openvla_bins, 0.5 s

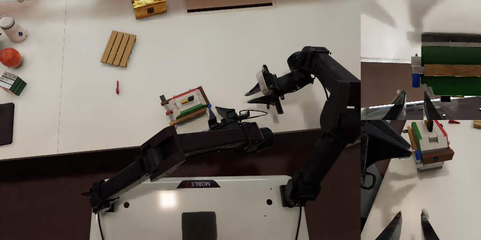R 235 -75 879, -83 34 44, -20 -93 32, 21. L 111 -31 866, -35 -58 74, -91 40 -12, 22. Camera 902, -1 -33 -95

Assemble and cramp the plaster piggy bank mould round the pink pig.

128 128 128 128 128 128 63 132 133 121 128 128 128 67
